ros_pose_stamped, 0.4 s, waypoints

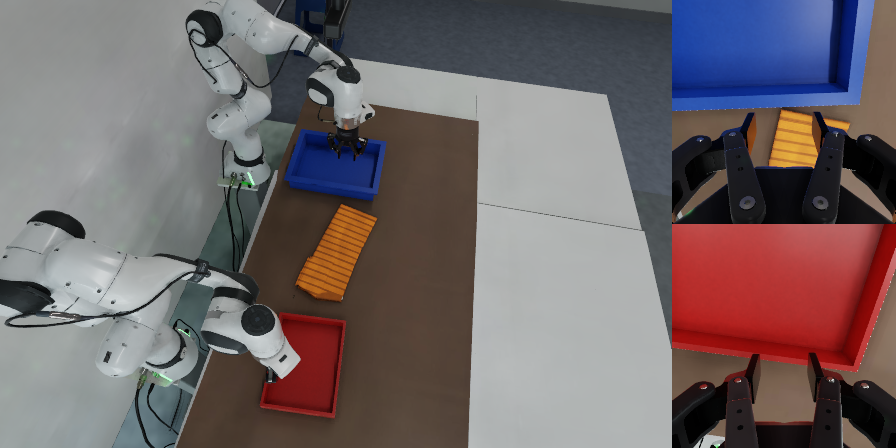R 361 -400 112, 0 -4 -100, 24 -97 4, 43. L 424 326 210, 2 0 -100, 100 -2 2, 53. Camera 576 -625 1270, -11 53 -84, 98 21 1
right_pose: {position: {x: 0.3609, y: -0.4001, z: 0.1122}, orientation: {x: 0.992, y: 0.123, z: -0.003, w: 0.018}}
right_gripper: {position: 0.0433}
left_pose: {position: {x: 0.4237, y: 0.3258, z: 0.2095}, orientation: {x: 0.715, y: 0.700, z: 0.006, w: 0.006}}
left_gripper: {position: 0.0531}

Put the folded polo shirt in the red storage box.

right_pose: {position: {x: 0.3445, y: -0.3936, z: 0.1140}, orientation: {x: 0.994, y: 0.105, z: 0.002, w: 0.000}}
right_gripper: {position: 0.0437}
left_pose: {position: {x: 0.4062, y: 0.3282, z: 0.2094}, orientation: {x: 0.724, y: 0.690, z: -0.001, w: 0.001}}
left_gripper: {position: 0.0528}
